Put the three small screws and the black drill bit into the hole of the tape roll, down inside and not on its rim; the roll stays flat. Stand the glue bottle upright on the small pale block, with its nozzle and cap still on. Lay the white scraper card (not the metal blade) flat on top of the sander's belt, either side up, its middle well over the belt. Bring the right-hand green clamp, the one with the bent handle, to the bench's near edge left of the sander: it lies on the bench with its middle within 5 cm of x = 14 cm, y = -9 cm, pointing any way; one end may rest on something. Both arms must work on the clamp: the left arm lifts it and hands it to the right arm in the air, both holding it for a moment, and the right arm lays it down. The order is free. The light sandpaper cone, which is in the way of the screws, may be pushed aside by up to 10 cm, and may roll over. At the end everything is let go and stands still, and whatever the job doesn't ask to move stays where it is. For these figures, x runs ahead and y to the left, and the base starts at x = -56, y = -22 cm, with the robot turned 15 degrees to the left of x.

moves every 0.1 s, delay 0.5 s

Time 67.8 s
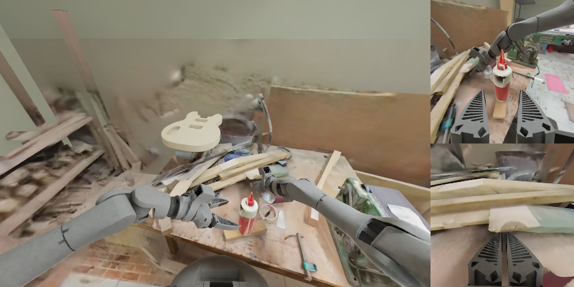C533 R556680420480569569596500528001e583591282 L517640343578557527533500405099e390570263 E500533

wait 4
R501499497
R502497494
R504494483
R505490474
R506490460500499500500
R507491450
R509494442500498500500
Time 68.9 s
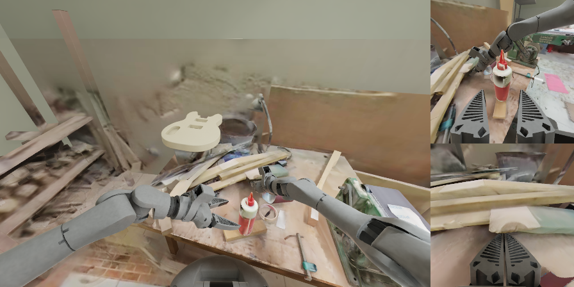C533 R555680419479569570596500529000e586591280 L517640343578557527533500405099e390570263 E500533

R509496438
R511499438500498500500
R510500438e524488446
R509506447e516490454
R505513453499498500500
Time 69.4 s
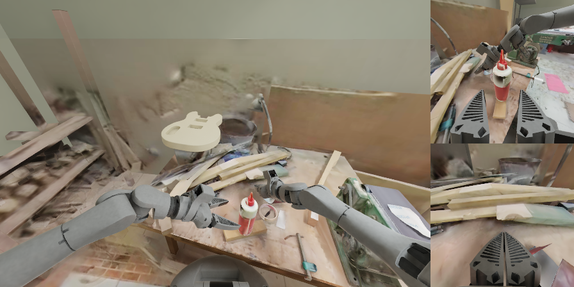C533 R557672402478567570595500530000e597591264 L517640343578557527533500405099e390570263 E500533

R504514472
R502513487
R500510497
R499507500
R499502502
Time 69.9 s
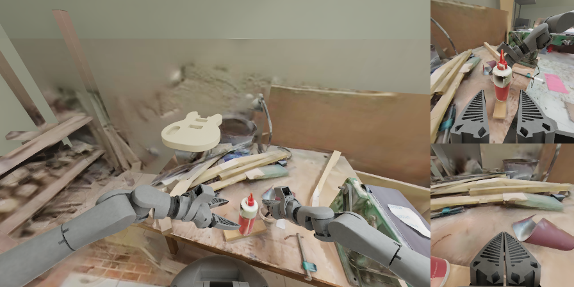C533 R562673375476567570595500532000e608587243 L517640343578557527533500405099e390570263 E500533

R499498503
R499498503501500500514
R499498503501500500512
R500499502501500500510
hold
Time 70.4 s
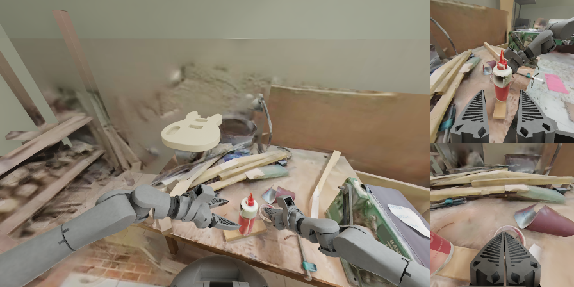C533 R562678373476568570595500533000e608586239 L517640343578557527533500405099e390570263 E500533

hold
hold
hold
hold
hold
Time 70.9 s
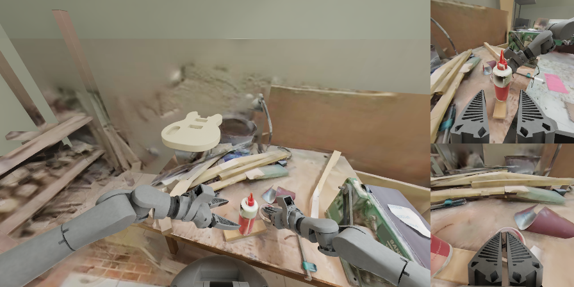C533 R562677374476567570595500533011e608587240 L517640343578557527533500405099e390570263 E500533

hold
R500495500
R500491500
R499486508499501500508
R498485515499501500508
R495484533501502500511
R492488543501502500508
R491494549501502500505
R493495553501503500500
R495499549
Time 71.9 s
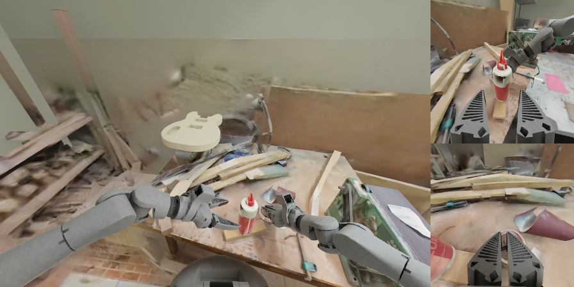C533 R561673376476567570595500533018e607587243 L517640343578557527533500405099e390570263 E500533

R497501546501502501500
R500502533e479505524
R500500524e484504516
R500501511
R501500504
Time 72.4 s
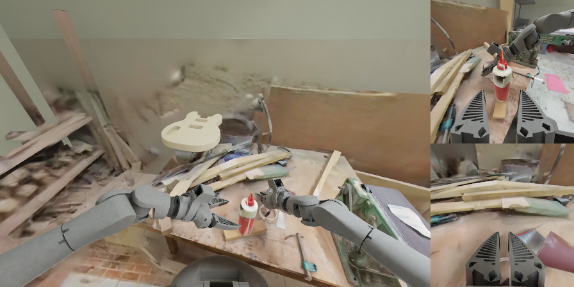C533 R557673399478567571596500529025e598592258 L517640343578557527533500405099e390570263 E500533

hold
hold
hold
R500499504
R500500507
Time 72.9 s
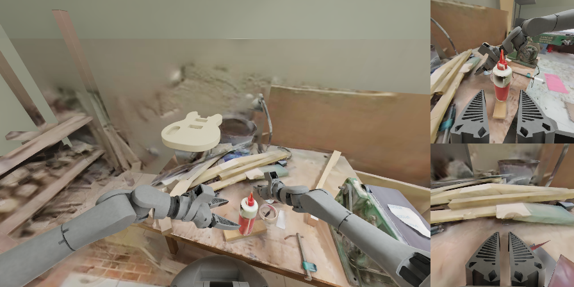C533 R557673406479566572596501528025e592594266 L517640343578557527533500405099e390570263 E500533

R499501514
R498501520501501500500
R498500524
R497501525
R497502522
R497502518
R497503513
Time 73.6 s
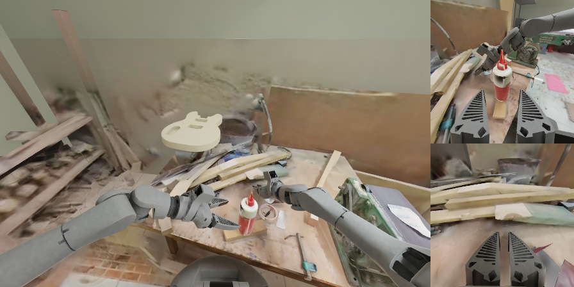C533 R557675410479566572596500528025e590593270 L517640343578557527533500405099e390570263 E500533

R497504511
R497504510
R498504509
R498503507
R499503505
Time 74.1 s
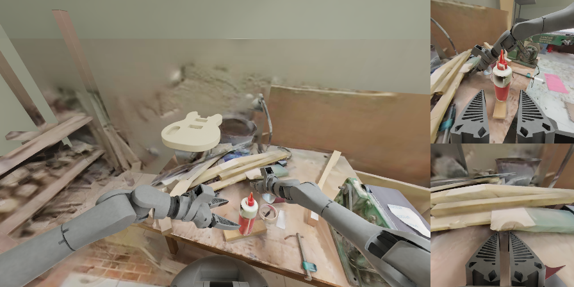C533 R556677419479566572596500527025e584593278 L517640343578557527533500405099e390570263 E500533

R499501503
R499500503
R499499502
hold
R500499501501500500485
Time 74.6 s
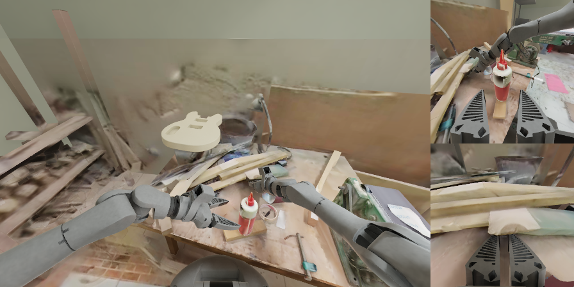C533 R555680422479566572596500527025e580592281 L517640343578557527533500405099e390570263 E500533

R500499501501500500485
R500501500500500500493
R501502498
R500501499
hold
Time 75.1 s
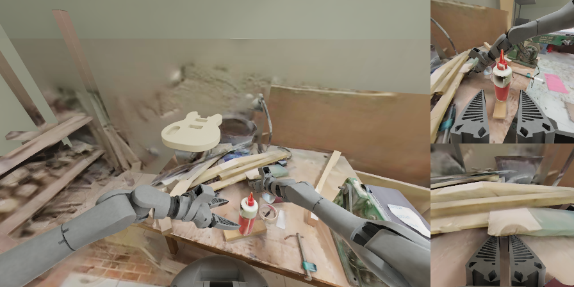C533 R555680423479565573596500527017e580592282 L517640343578557527533500405099e390570263 E500533

R500502499
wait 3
R501500499
R501499498
R501498495500500500519
R502497494500500500519
R504497494500501500511
R505497494
R504498495
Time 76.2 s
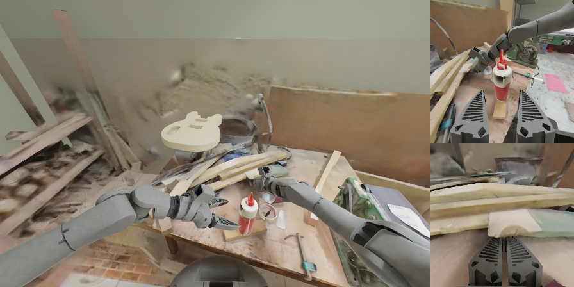C533 R555680423479565573596500528009e580592281 L517640343578557527533500405099e390570263 E500533

R504499497
R503499499
R503498500
R502498501
R502498501
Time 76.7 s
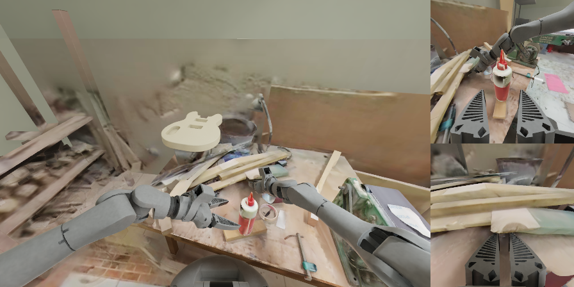C533 R555679420479565573596500528027e582593279 L517640343578557527533500405099e390570263 E500533

R502499501
hold
hold
hold
R500500501
